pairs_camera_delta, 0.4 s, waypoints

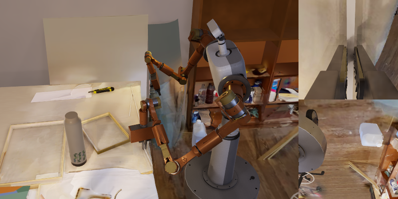R 76 -68 2477, 31 77 56, -5 -57 82, 84. L -28 261 1780, 1 83 56, 95 -18 25, 4. Base. Camera 1246, 0 -83 -56

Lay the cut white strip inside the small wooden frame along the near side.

R: position x=+0 y=+0 z=+0 rotation rx=+0.0 ry=+0.1 rz=+0.0 | L: position x=-51 y=-50 z=+19 rotation rx=+0.2 ry=+0.4 rz=+0.6 grip=-4 | base forward=+0 left=+0 turn_left=+0.2
